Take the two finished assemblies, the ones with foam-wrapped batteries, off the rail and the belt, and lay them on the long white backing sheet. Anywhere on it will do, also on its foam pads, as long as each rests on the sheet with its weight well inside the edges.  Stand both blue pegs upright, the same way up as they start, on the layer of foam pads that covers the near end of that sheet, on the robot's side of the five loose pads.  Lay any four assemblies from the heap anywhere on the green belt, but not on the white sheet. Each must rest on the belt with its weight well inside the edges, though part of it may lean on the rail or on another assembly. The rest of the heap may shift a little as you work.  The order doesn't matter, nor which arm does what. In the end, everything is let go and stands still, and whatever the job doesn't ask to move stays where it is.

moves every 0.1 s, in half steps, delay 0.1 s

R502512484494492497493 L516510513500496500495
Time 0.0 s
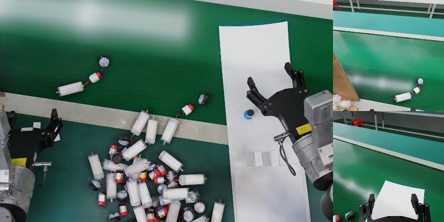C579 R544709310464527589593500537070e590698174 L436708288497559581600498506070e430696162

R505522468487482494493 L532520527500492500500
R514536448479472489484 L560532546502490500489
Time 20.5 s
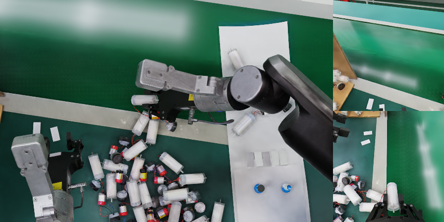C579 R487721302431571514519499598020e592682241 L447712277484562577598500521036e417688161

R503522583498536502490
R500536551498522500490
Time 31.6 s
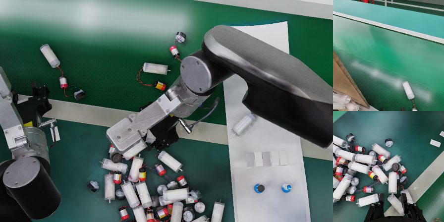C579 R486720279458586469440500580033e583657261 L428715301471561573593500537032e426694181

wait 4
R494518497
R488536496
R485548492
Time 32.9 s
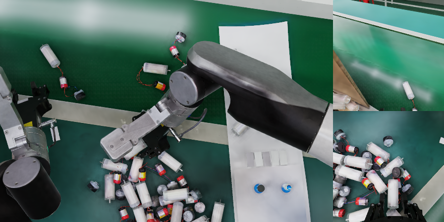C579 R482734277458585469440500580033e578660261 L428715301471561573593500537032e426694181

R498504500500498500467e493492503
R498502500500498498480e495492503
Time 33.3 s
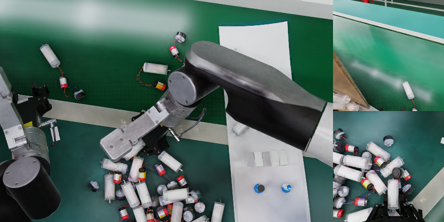C579 R482734277459586469439500580019e577659262 L428715301471561573593500537032e426694181

R500502500500500500481
R500480500
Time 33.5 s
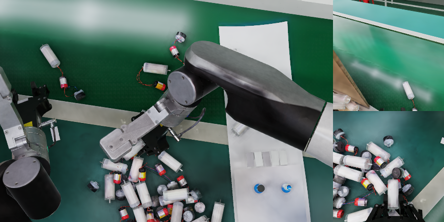C579 R482734277459585468439500579019e577659262 L428715301471561573593500537032e426694181

R500458500
R496440510
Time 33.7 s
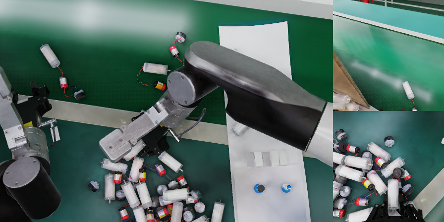C579 R482732276460586468439501579019e577658262 L428715301471561573593500537032e426694181

R495438519
R496460515e500468510
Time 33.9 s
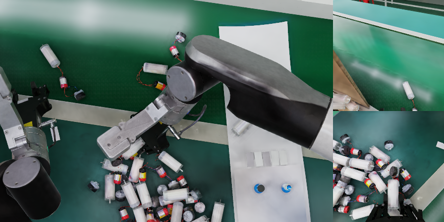C579 R482726277460586468439501579019e578656263 L428715301471561573593500537032e426694181

R499484508e501478506
R503498505
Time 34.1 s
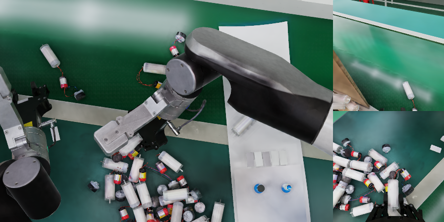C579 R481723278459585468439500579019e578653264 L428715301471561573593500537032e426694181

hold
hold
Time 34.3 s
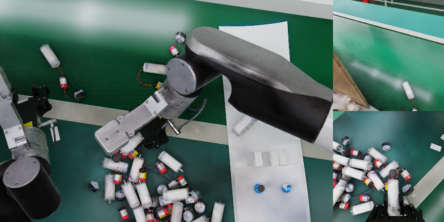C579 R481723279459586468439500579019e578653264 L428715301471561573593500537032e426694181

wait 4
R496500514500512500490
R490502525500522500490
R482504538500534500490
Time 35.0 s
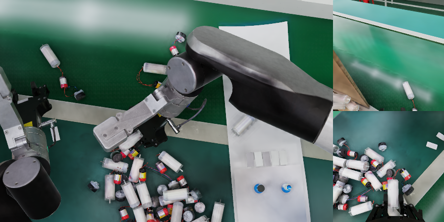C579 R481723281457586471444500583019e578653264 L428715301471561573593500537032e426694181

R476504547500544500490
R476504551500548502490
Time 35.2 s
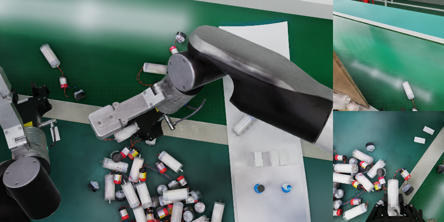C579 R478724287453586480461500592019e578654263 L428715301471561573593500537032e426694181

R474506551498548502490
R472506548498546502490
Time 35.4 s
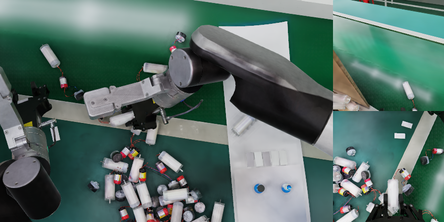C579 R476724292450586487474499597019e578656263 L428715301471561573593500537032e426694181

R470506548500548502490
R472506548498548502490
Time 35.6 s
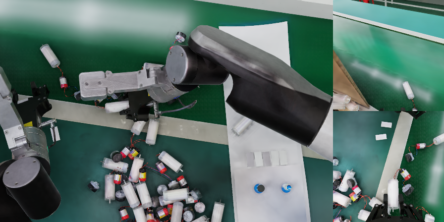C579 R473724300449586500497499600019e576660261 L428715301471561573593500537032e426694181

R471508544498546502490
R471512546498548502490
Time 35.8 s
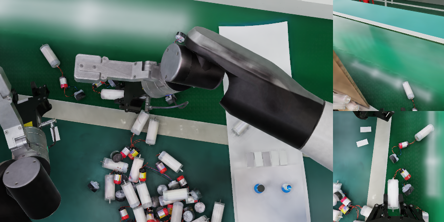C579 R471725306449586509515498599019e573664260 L428715301471561573593500537032e426694181

R469518544496548501490
R476534527496532501490
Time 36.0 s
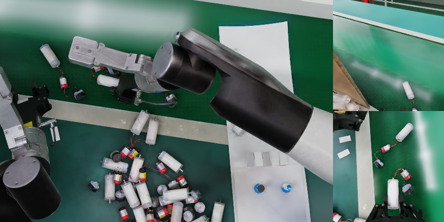C579 R469727312452586518533498594019e568668258 L428715301471561573593500537032e426694181

R481548507498516502490
R494542501498508502490
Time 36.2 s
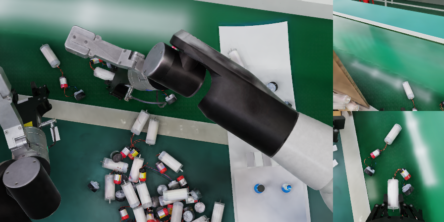C579 R467730313452586520538499593019e565670256 L428715301471561573593500537032e426694181

R496528497
R498512500498500500515e499492506
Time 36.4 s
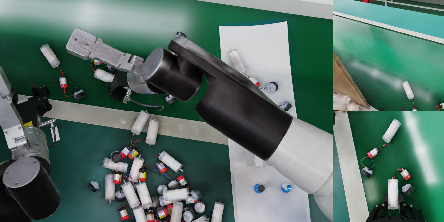C579 R467734313452585521540500592019e564672255 L428715301471561573593500537032e426694181

R496506497500500500515e501488508
R502502502502500498512
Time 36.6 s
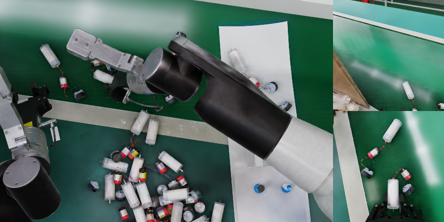C579 R466734312452585520540501592025e563671255 L428715301471561573593500537032e426694181

R504502501
hold
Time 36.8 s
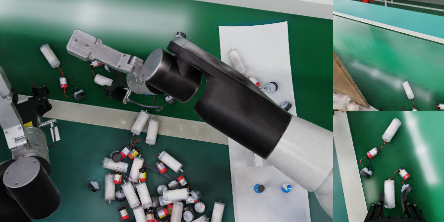C579 R466735313452585521540500592032e564671256 L428715301471561573593500537032e426694181

hold
hold
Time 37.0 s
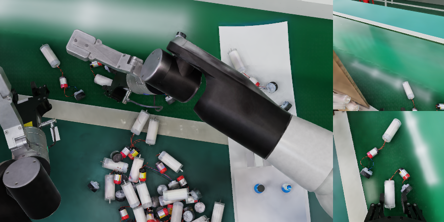C579 R466735313452585521540500592032e564670256 L428715301471561573593500537032e426694181

R507480497
R511460496
R514436498
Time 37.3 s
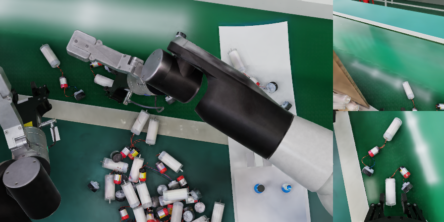C579 R467733312453586520540500592032e565670256 L428715301471561573593500537032e426694181

R517422497
R514430498
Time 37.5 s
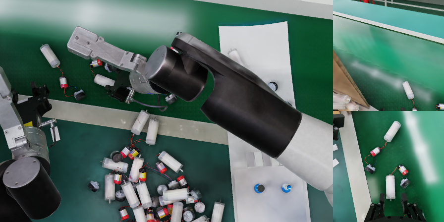C579 R469726311453586520540500592032e567669257 L428715301471561573593500537032e426694181

R510446500
R506474501e513480510
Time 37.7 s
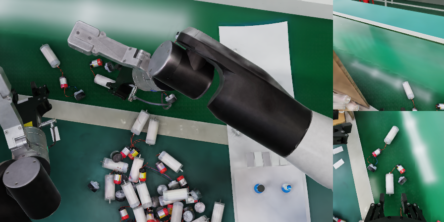C579 R471720310453586520540500592032e570668258 L428715301471561573593500537032e426694181

R500490502e507484509
R503498505
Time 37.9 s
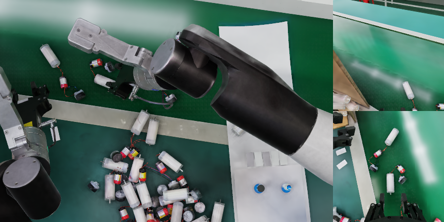C579 R471717310452586520540500592032e571666259 L428715301471561573593500537032e426694181

hold
hold
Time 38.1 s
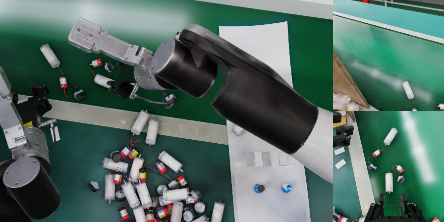C579 R471717311453586521540500592032e571666259 L428715301471561573593500537032e426694181

hold
hold
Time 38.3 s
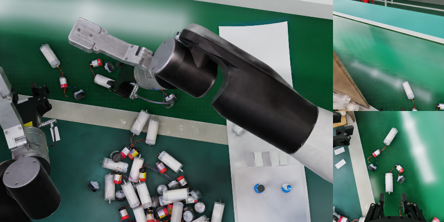C579 R471717311453586521540500592032e571666259 L428715301471561573593500537032e426694181

hold
hold
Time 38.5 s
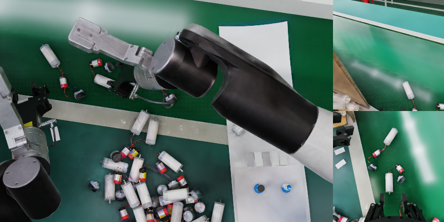C579 R471717311453586521540500592032e571666259 L428715301471561573593500537032e426694181

hold
hold
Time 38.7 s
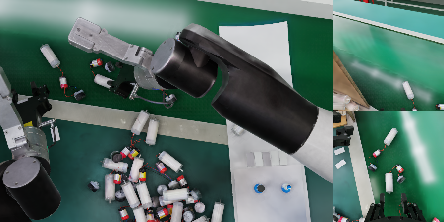C579 R471717311453586521540500592032e571666259 L428715301471561573593500537032e426694181

hold
hold
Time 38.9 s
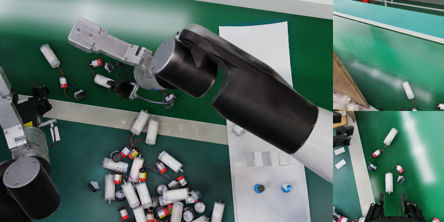C579 R471717311453586521540500592032e571666259 L428715301471561573593500537032e426694181

hold
hold
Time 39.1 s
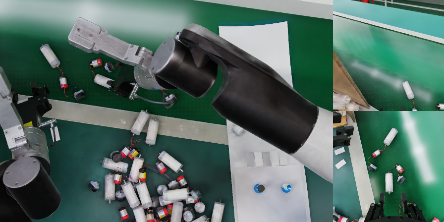C579 R471717311453586521540500592032e571666259 L428715301471561573593500537032e426694181

done
